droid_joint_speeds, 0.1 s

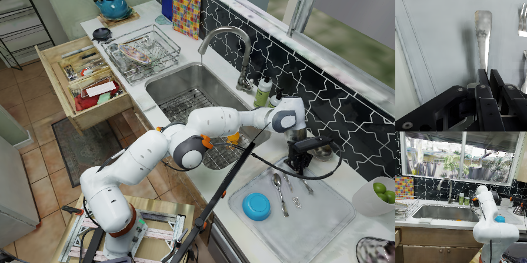R joints -44 60 -27 -52 -17 104 -82, 275 -735 277, -60 -30 -74, -45 89 1, 10. Camera -243 -364 1238, 58 9 -81, 16 -99 0

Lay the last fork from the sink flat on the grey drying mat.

[-0.02, 0.01, 0.00, -0.02, 0.00, 0.04, 0.01, 1.00]
